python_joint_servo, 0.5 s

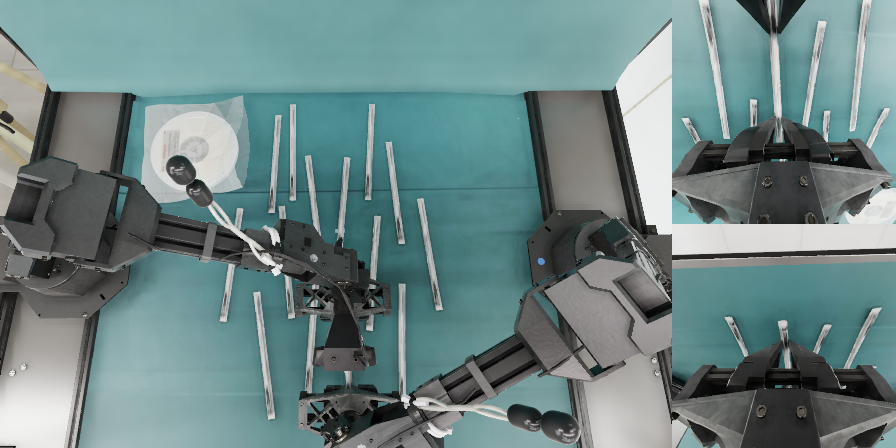R joints 32 39 -15 -11 73 -54, -220 -34 37, 22 -1 -98, -1 100 -1, 7. L joints -6 35 -9 -13 63 89, -90 -26 38, -20 1 -98, -1 100 1, 7. Camera -156 -16 796, 29 1 -96, 1 -100 -1
right.servo_j([0.553, 0.679, -0.260, -0.196, 1.280, -0.951])
right.gripper.move(0.007)
left.servo_j([-0.108, 0.610, -0.155, -0.225, 1.106, 1.558])
left.gripper.move(0.007)

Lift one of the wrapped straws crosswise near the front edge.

right.servo_j([0.553, 0.668, -0.258, -0.197, 1.275, -0.959])
right.gripper.move(0.004)
left.servo_j([-0.109, 0.603, -0.161, -0.228, 1.103, 1.550])
left.gripper.move(0.005)
